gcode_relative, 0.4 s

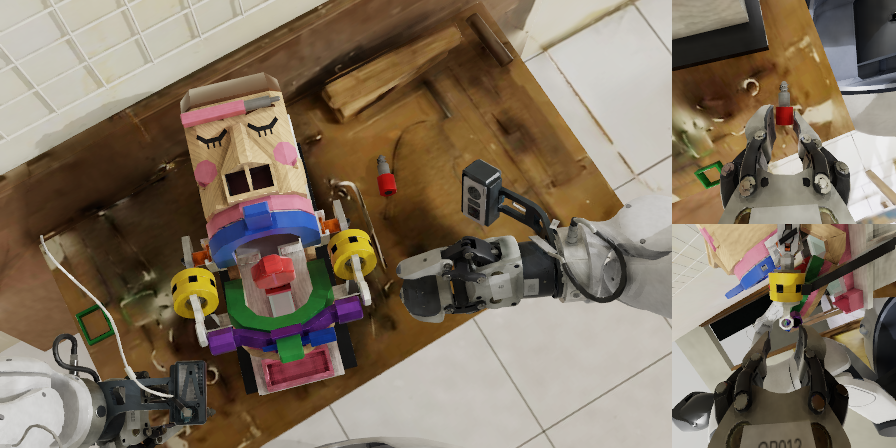R 326 -111 231, 16 99 -7, -46 1 -89, 33. L 277 175 16, -9 -51 -85, -99 17 0, 23. Camera 175 1 1114, 25 -6 -97, -25 -97 0

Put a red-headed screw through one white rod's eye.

T1 G91 G1 X-10.6 Y6.2 Z-2.4 A-2.1 B-1.8 C-1.0 S0.0
T2 G91 G1 X0.4 Y5.0 Z10.9 A0.0 B0.0 C0.0 S8.2
